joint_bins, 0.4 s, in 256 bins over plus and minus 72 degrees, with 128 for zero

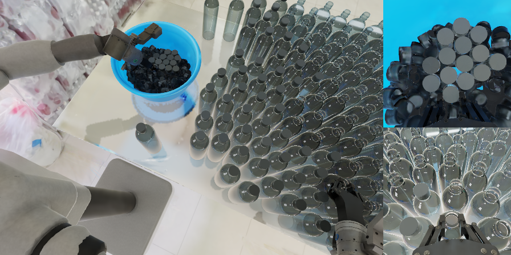R joints 71 110 -87 -71 83 18 32, 366 -740 217, 83 -12 -55, -14 -99 0, 21. L joints -74 5 78 -58 -125 45 63, 581 -24 59, 41 -9 -91, -22 -98 0, 26. Camera 164 -384 788, 31 14 -94, 40 -92 0

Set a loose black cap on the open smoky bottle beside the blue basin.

128 131 144 127 122 144 131 0 124 138 126 114 129 134 125 43
